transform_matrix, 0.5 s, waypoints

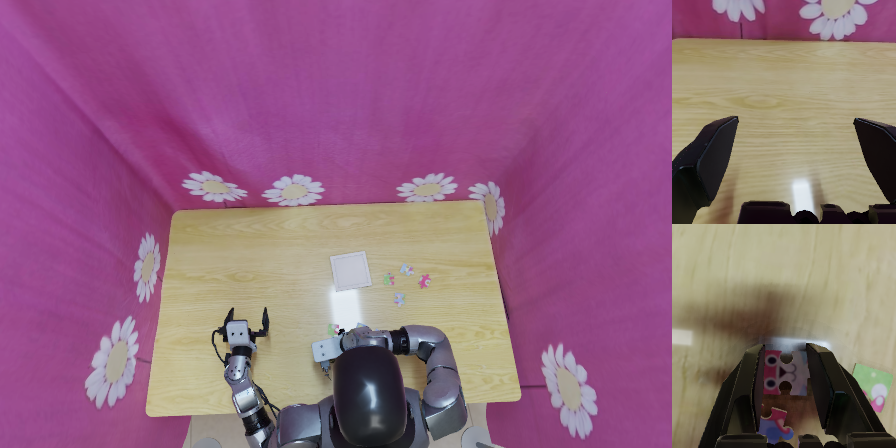R 152 76 15, -8 48 -87, 99 12 -2, 27. L 271 278 99, 94 -9 -31, -9 -100 2, 82. Camera 53 55 1151, 39 -3 -92, -9 -100 -1
right matrix: -0.101 0.992 -0.076 0.152 0.869 0.125 0.478 0.076 0.484 -0.018 -0.875 0.015; gripper: 0.027
left matrix: 0.314 -0.093 0.945 0.271 -0.013 -0.996 -0.093 0.278 0.949 0.017 -0.314 0.099; gripper: 0.082

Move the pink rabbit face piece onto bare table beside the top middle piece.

right matrix: -0.053 0.997 -0.049 0.153 0.867 0.070 0.492 0.080 0.495 -0.016 -0.869 0.012; gripper: 0.016
left matrix: 0.317 -0.097 0.943 0.271 -0.016 -0.995 -0.097 0.279 0.948 0.016 -0.317 0.099
